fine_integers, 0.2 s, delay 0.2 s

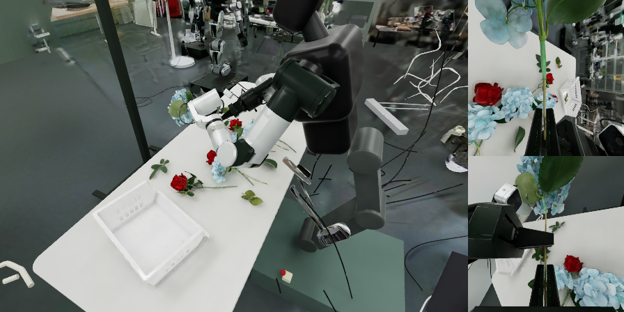R 371 25 270, 59 66 -46, 37 -73 -57, 2. L 418 42 283, 34 -68 -65, 4 -68 73, 3. Camera -157 845 880, 38 -65 -66, -87 -50 -1
37073,2544,27046,-21985,-1526,-9612,202,41849,4184,28285,22935,2210,3842,328

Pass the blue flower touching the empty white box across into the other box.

36963,2509,27166,-21918,-1517,-9594,0,41396,4982,29515,22931,2264,3836,3203
